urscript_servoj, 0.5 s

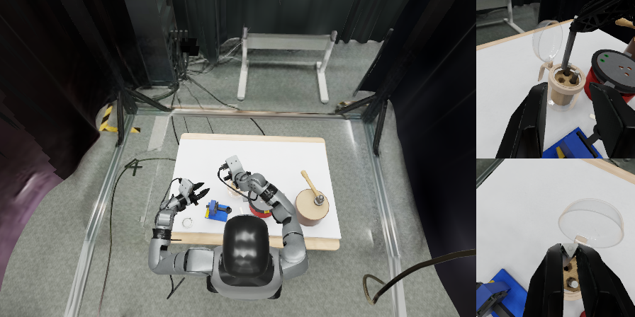R joints -71 -9 37 25 77 57 -40, 388 65 227, 62 38 -68, 52 -85 0, 11. L joints -5 54 5 -7 -48 26 -43, 314 171 230, 64 -71 -27, -70 -69 17, 34. Camera -124 22 1224, 50 1 -87, 2 -100 0
servoj([-1.2460, -0.1553, 0.6476, 0.4386, 1.3512, 0.9956, -0.6938]) # right
rq_move(221) # right
servoj([-0.0903, 0.9448, 0.0871, -0.1192, -0.8298, 0.4462, -0.7525]) # left
rq_move(150) # left

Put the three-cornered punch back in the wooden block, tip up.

servoj([-1.2222, -0.1870, 0.6665, 0.4266, 1.3265, 0.9775, -0.6465]) # right
rq_move(255) # right
rq_move(149) # left
